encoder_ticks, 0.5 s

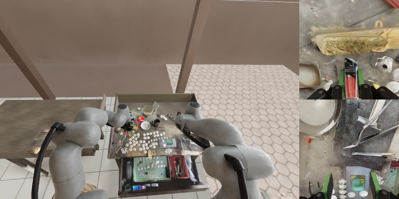R joints 3 11 1 -125 1 136 82, 554 -265 137, 0 0 -100, -98 -21 0, 62. L joints 18 34 -24 -115 23 144 -7, 597 232 20, 1 0 -100, -25 -97 0, 21. Camera -46 10 1099, 70 2 -71, 7 -100 3
2079,2176,2064,626,2055,3597,2981,62,2248,2433,1773,736,2313,3689,1967,21

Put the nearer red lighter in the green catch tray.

2079,2176,2064,626,2055,3597,2981,62,2273,2327,1685,626,2291,3678,2033,0
